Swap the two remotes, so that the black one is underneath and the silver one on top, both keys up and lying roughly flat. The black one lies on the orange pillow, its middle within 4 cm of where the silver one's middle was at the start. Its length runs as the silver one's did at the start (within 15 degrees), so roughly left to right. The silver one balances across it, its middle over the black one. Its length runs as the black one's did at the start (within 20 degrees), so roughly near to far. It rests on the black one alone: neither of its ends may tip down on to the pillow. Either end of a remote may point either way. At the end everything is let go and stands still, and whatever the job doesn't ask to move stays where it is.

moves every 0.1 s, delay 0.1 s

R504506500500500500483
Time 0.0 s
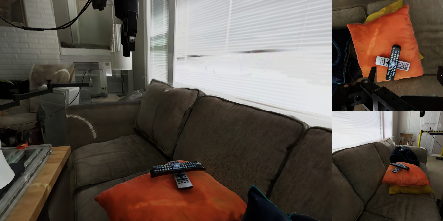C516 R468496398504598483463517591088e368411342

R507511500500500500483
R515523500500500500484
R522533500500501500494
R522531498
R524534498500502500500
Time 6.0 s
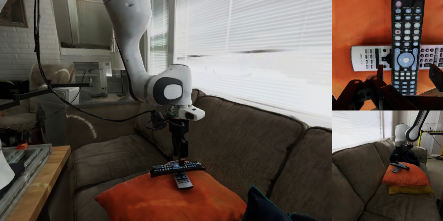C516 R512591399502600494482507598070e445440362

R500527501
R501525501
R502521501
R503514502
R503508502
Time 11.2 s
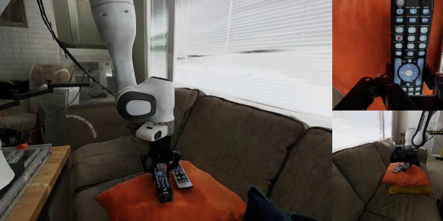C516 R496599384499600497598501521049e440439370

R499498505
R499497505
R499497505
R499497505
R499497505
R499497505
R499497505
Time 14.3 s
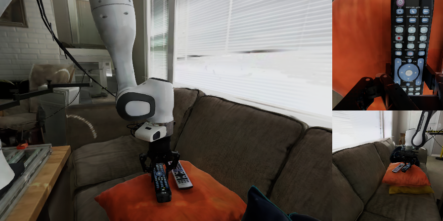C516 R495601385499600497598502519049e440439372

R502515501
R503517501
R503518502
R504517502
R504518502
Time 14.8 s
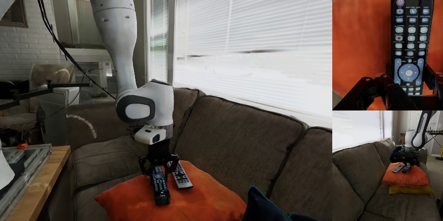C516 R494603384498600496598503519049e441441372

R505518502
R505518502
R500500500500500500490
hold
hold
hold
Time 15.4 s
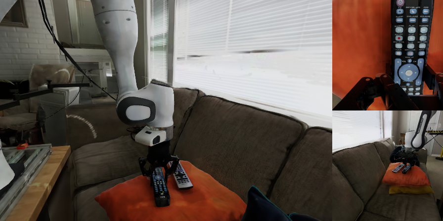C516 R495604384497600496598503519049e442442373

R499501499500500500521
R499501499500500500521
R499501499500500500521
R499501499500500500516
R499501499500500500507
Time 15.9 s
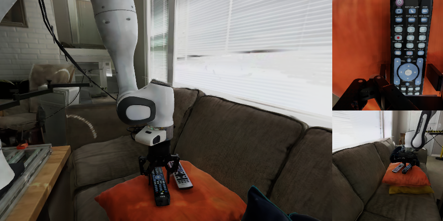C516 R495604384497600496598503518067e441442373

hold
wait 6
R500495500
R501488501
R501473501
R500459501
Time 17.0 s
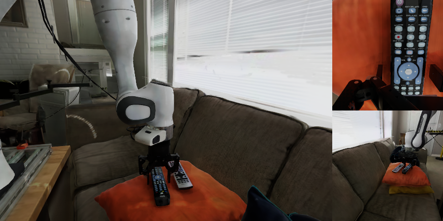C516 R495603385498600496598503518071e440440372

R508448506497500497500
R517442513496500495500
R525457521495500494500
R528475524495500494500
R531491521494500495500
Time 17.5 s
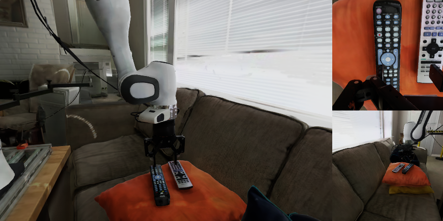C516 R501587389503600495598497518071e432432373

R528501514494500496500
R526511510495500497500
R523518507495500498500
R520521505496500499500
R519520504496500499500
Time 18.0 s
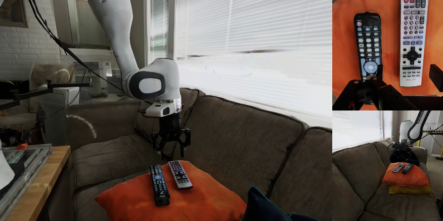C516 R507586395508599493598494517071e431434377

R517518505496499499500
R515514505497499499500
R513513504
R510513503
R509514503
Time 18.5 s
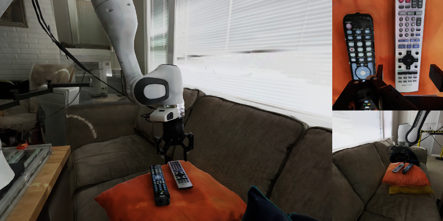C516 R510590396508599491598494517071e434438380

R508514503
R508512504
R508509504
R508507504
R508506505
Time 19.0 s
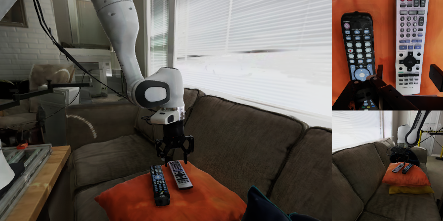C516 R510592395507599490598494517071e435440381

R508506505
R508506505
R507506504
R507506504
R506506504
R505505503
R505504503
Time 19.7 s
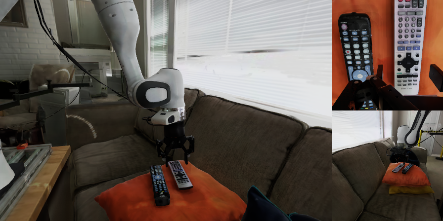C516 R511593396508599490598494517071e435441381

R505503503
R505503503
R505503503
R504503503
R504504503
R503503502
R503503502
R503503502
R503502502
R503502502
R503502501
R503502501
R503502501
R503502501
R505510502
R507518503501498499500
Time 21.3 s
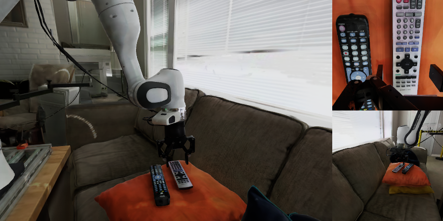C516 R512593396508599490598494517071e436442382

R509527504
R511533504502498499500
R510530501
R509526500
R507517500
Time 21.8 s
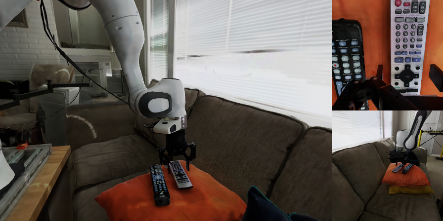C516 R513602397509599491598493518071e440448383

R506510501
R505505502
R504502502
R503501501501498500460
R502501500501498500460
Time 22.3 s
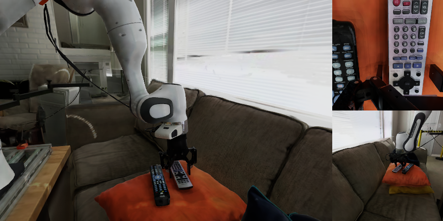C516 R514605397509599491598493518071e442451384

R502501500501498500460
R502501500501498500460
R502501499501498500460
R502501499501498500460
R502501500501498500460
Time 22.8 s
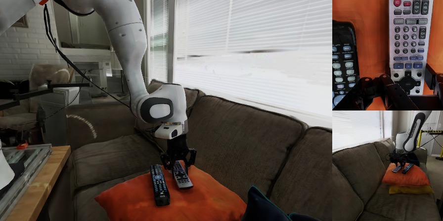C516 R514605397509599491598492518051e442451384

hold
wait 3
R502494500
R502488500
R501472499
R500456499
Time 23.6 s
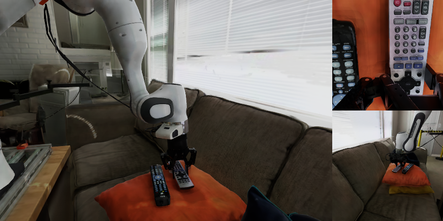C516 R515605397509599491598493519051e442451383

R486452492500500502490
R468453484500501504490
R457460480499501505490
R448471476498500505490
R443480474498500505490
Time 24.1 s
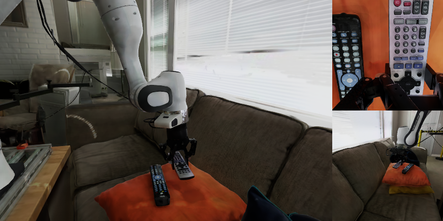C516 R513594396510599493598492519051e437442379

R441486473498500505490
R455488479499500503490
R457488479
R456487478500500502490
R450488476
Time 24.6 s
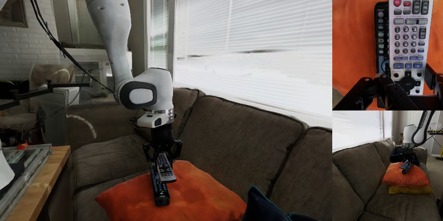C516 R498593389505600492598497519051e433435376

R460487481
R458489481500500501490
R457491481
R456493480500500502490
R462493483
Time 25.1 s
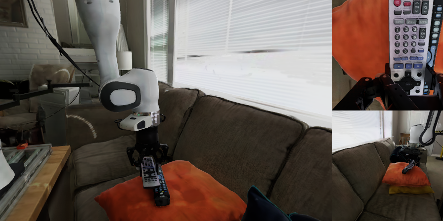C516 R486593382503600491598499520051e430432374

R472499489
R481503494
R486507496
R489510496
R491511495
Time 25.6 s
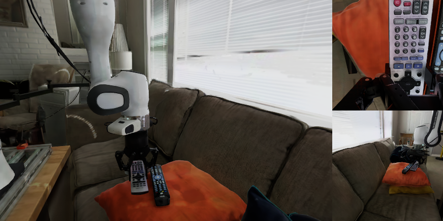C516 R478595379502600491598500520051e430431374

R493510495
R494509496
R496508497
R497508498
R499507498
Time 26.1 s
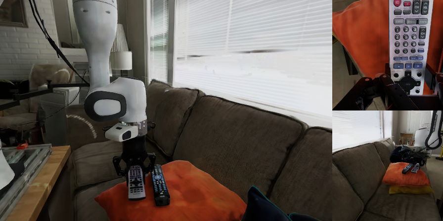C516 R476600378502600491598500520051e433434375

R499504498
R500502498
hold
hold
R499498499
